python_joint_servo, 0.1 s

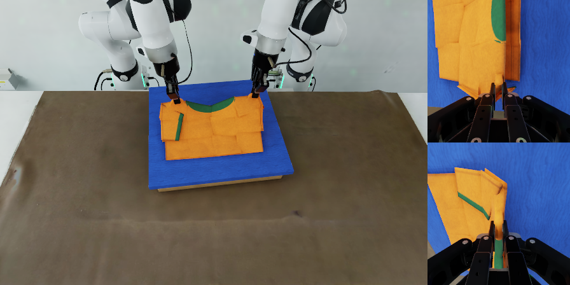R joints 0 -27 31 -140 23 126 104, 377 -136 197, 12 15 -98, -99 -6 -13, 12. L joints -31 -28 -12 -143 -6 128 51, 354 132 200, 16 -11 -98, -98 -9 -15, 12. Camera 1036 -40 884, -57 3 -82, 2 100 2
right.servo_j([-0.008, -0.477, 0.541, -2.446, 0.400, 2.191, 1.822])
right.gripper.move(0.012)
left.servo_j([-0.533, -0.486, -0.208, -2.492, -0.105, 2.227, 0.882])
left.gripper.move(0.012)

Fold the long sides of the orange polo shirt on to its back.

right.servo_j([0.040, -0.479, 0.537, -2.506, 0.451, 2.185, 1.784])
right.gripper.move(0.000)
left.servo_j([-0.571, -0.497, -0.193, -2.568, -0.193, 2.252, 0.888])
left.gripper.move(0.000)
